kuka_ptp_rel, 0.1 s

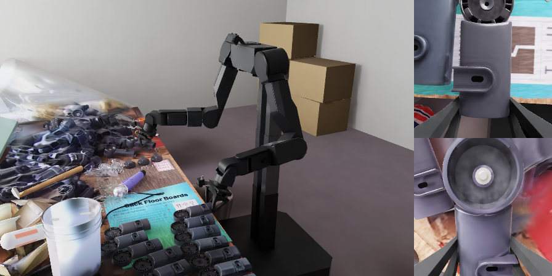R joints -20 3 -13 -71 2 -21 73, 583 -339 51, 27 -18 -95, -56 -83 0, 56. L joints -7 -20 12 89 21 -8 -62, 453 389 34, 41 3 -91, 7 -100 0, 54. Torso joints 20. Base. Camera 897 1608 796, -31 -89 -34, -94 33 0

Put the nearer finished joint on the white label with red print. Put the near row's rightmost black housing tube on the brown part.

R: PTP_REL {A1 0.51, A2 0.00, A3 0.74, A4 -2.98, A5 0.34, A6 0.84, A7 2.52}
R: GRIP(15.0)
L: PTP_REL {A1 0.00, A2 0.00, A3 0.00, A4 1.09, A5 0.00, A6 0.29, A7 -1.12}
L: GRIP(13.1)
